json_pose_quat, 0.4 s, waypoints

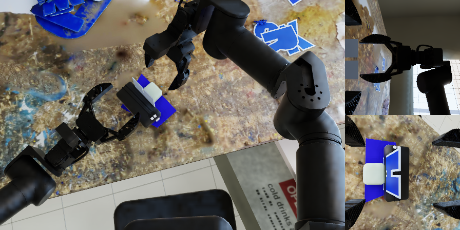R 501 -22 90, -30 40 -87, 82 58 -1, 89. L 439 71 148, 58 -82 0, -81 -58 -1, 105. Camera 157 -8 1046, 23 -3 -97, -14 -99 0
{"right": {"position": [0.501, -0.022, 0.090], "rotation": [0.233, -0.446, -0.857, -0.113], "gripper": 0.089}, "left": {"position": [0.439, 0.071, 0.148], "rotation": [0.321, 0.627, -0.327, 0.630], "gripper": 0.105}}

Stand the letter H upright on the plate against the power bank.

{"right": {"position": [0.507, -0.026, 0.101], "rotation": [0.228, -0.449, -0.856, -0.117], "gripper": 0.090}, "left": {"position": [0.437, 0.072, 0.160], "rotation": [0.324, 0.622, -0.327, 0.633]}}
